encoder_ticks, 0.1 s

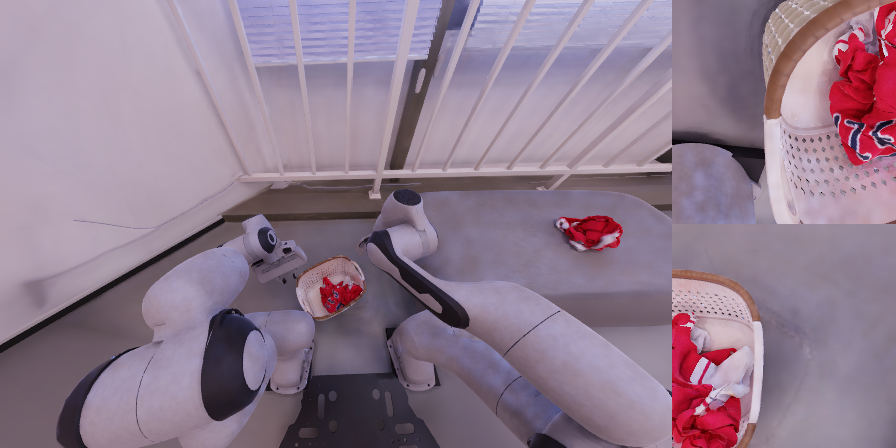R joints 18 -53 8 -160 10 115 37, 270 -103 373, 10 9 -99, 47 -88 -3, 39. L joints 3 -33 11 -165 -11 100 44, 209 245 247, -46 -37 -81, 33 -91 23, 37. Camera -107 52 978, 63 0 -78, -2 -100 -1
2254,1449,2145,226,2162,3359,2470,39,2078,1673,2171,172,1924,3183,2549,37

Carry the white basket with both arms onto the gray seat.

2265,1500,2183,207,2191,3436,2512,39,2084,1690,2185,170,1913,3170,2550,38
